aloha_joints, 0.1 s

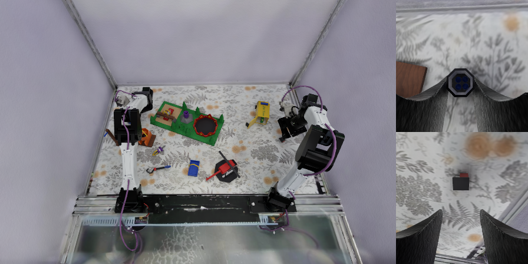R joints -23 104 76 -52 -10 -41, 323 -434 84, 24 9 -97, 34 -94 -1, 56. L joints -1 143 113 -58 -59 -87, 476 432 35, 3 86 -50, 100 -4 -1, 32. Camera -170 14 965, 51 2 -86, 0 -100 -2
[-0.013, 2.495, 1.965, -1.020, -1.030, -1.516, 0.36, -0.394, 1.817, 1.333, -0.908, -0.171, -0.714, 0.63]

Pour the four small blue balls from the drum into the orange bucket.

[-0.012, 2.468, 1.994, -1.070, -1.024, -1.505, 0.00, -0.394, 1.817, 1.333, -0.908, -0.171, -0.714, 0.62]
